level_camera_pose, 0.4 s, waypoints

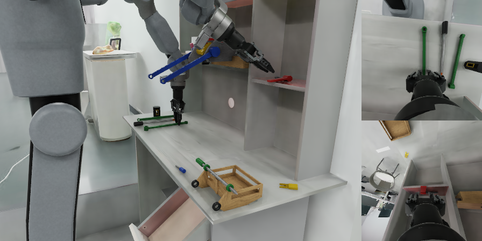R 274 92 864, 77 63 5, -13 8 99, 41. L -18 398 1311, -2 100 -1, -49 0 87, 25. Camera 410, 0 28 96, 100 0 0
R569523466577563505487508599041 L496599578498600499451500587025

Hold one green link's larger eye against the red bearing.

R569523466577563505487508599040 L496600578499600498451501587000
